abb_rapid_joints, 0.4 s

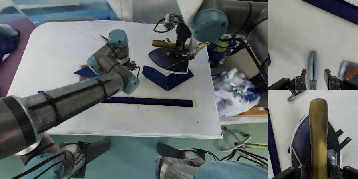R joints 87 -81 95 -104 -90 97, 550 -203 229, 0 -1 -100, 98 -18 0, 34. L joints 50 -69 111 -131 -90 -63, 501 62 42, -1 0 -100, -39 92 1, 41. Camera 158 -28 746, 32 3 -95, 6 -100 -2
T_ROB_R: MoveAbsJ [87.0,-81.2,95.4,-104.1,-90.1,97.4], vmax, fine, tool0;
T_ROB_R: g_MoveTo 34.1;
T_ROB_L: MoveAbsJ [49.9,-69.1,110.6,-131.4,-90.1,-62.9], vmax, fine, tool0;
T_ROB_L: g_MoveTo 40.8;

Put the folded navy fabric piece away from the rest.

T_ROB_R: g_MoveTo 0.3;
T_ROB_L: MoveAbsJ [52.7,-74.9,112.0,-127.2,-90.2,-60.2], vmax, fine, tool0;
T_ROB_L: g_MoveTo 40.1;
